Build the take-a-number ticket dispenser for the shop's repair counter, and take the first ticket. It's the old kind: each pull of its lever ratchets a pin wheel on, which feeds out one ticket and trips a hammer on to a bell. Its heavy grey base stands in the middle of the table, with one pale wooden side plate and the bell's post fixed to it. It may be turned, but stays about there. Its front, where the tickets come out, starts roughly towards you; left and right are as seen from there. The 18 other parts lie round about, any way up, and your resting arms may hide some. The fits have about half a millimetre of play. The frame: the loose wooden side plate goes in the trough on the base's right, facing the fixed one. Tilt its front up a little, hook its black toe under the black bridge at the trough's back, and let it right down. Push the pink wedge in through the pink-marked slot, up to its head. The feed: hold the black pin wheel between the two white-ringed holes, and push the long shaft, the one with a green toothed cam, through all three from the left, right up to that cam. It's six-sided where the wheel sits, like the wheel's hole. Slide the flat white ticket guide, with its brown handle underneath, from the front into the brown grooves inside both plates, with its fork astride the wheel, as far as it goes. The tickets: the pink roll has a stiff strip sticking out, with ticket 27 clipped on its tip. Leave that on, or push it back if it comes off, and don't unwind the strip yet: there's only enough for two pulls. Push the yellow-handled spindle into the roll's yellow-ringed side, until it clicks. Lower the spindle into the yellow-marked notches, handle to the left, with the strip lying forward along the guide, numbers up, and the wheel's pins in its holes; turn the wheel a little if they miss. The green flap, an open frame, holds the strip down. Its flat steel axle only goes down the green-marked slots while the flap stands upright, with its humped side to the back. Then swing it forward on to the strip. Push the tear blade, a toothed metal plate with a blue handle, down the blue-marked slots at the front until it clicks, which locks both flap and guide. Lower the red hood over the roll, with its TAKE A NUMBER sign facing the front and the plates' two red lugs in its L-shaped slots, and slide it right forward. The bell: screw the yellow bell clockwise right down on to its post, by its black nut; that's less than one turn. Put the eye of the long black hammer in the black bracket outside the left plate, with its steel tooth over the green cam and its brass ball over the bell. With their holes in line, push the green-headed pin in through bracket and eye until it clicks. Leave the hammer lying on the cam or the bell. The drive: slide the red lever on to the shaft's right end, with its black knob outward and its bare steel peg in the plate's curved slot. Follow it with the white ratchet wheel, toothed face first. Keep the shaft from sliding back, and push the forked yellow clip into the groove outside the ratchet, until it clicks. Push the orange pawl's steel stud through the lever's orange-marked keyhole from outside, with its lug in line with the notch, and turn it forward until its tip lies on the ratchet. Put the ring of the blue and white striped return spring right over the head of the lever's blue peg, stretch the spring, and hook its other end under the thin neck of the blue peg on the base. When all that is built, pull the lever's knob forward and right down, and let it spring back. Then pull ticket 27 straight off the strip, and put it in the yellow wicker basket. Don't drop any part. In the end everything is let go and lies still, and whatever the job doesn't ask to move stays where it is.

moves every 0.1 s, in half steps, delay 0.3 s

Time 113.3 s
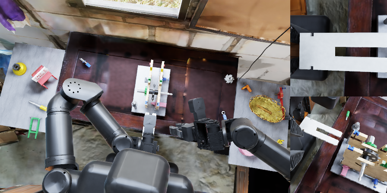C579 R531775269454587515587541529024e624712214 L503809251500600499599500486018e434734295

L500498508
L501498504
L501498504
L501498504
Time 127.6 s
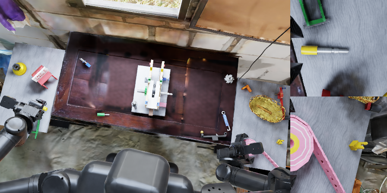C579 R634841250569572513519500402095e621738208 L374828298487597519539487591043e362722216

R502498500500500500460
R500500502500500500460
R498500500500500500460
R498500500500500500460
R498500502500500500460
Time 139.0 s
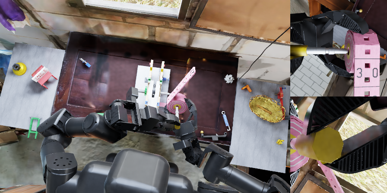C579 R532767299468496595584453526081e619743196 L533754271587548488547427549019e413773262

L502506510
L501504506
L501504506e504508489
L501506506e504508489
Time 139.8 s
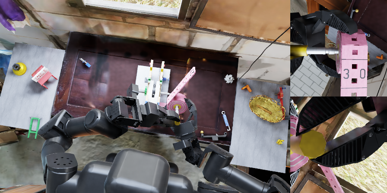C579 R532767299468496595584453526081e619743196 L533756275587548488547427549019e413775260

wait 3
L502506510500500498490
L504512518502498498490
L501518524
L500516520500496498490
L500512518e503510485
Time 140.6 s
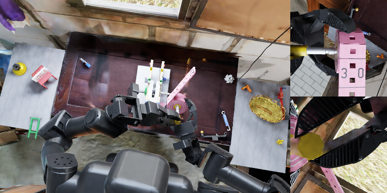C579 R532767299468496595584453526081e619743196 L533757277588547488546426549019e413775259

L501512514e507510486
L500510512
L500508512
L500506510500498500490
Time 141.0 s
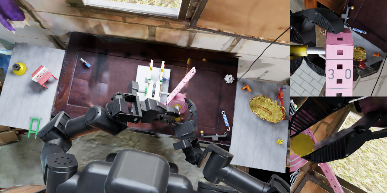C579 R532767299468496595584453526081e619743196 L534759279588546490545426550019e412776258

L500508510
L500508510
L500508510e507508493
L499504506e507508493
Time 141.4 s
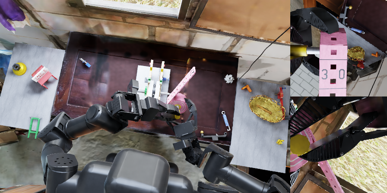C579 R532767299468496595584453526081e619743196 L534760281588546490544426550019e413776257

L501502504
L499502504
L499502504
L499502504
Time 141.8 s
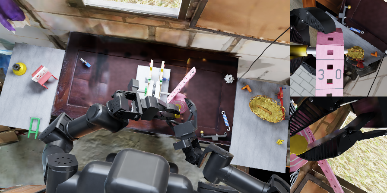C579 R532768299468496595584453526081e619743196 L534761282588546490544425550019e413777256

L499502504
L499502504
L499502504
L501502504
L501502504
L501502504
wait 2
L498502502500498500522
L498502502500498500522
L500500502500500500519
R500504502 L501498494500502500508
R500504502 L501496494
L502494491
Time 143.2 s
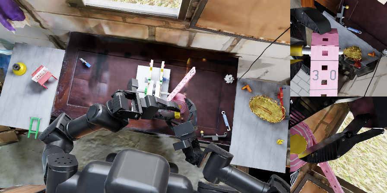C579 R531767299468495595584453526081e619743196 L534762283588546491544426551035e414777256

L502494491
L502494489
L502494489
L502494491
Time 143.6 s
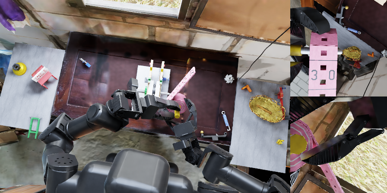C579 R531767299468495595584453526081e618743196 L534762284588547492544426551040e414777256

L502496491
L502496491
L502496491
L502496491
L502496491
L503496493
L501496496
L501496496
L499498496
hold
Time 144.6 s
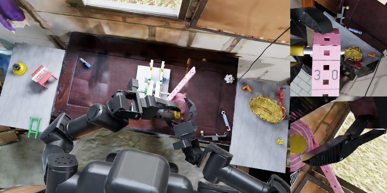C579 R531767299468496595584453526081e618743196 L534762283588546491544426551040e414777256

hold
L493492495
L486486491
L480482490
L475480489
L468472484
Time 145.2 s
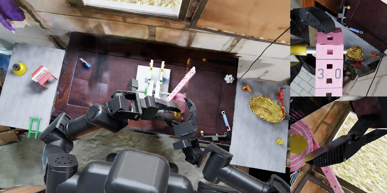C579 R531767299468496595584453526081e618743196 L533760282588546491544426550040e413777256

L461466481
L475478489
L491494498
hold
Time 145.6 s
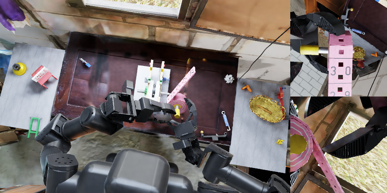C579 R531767299468496595584453526081e618743196 L528756279588546490544426550040e411777255

hold
hold
hold
hold
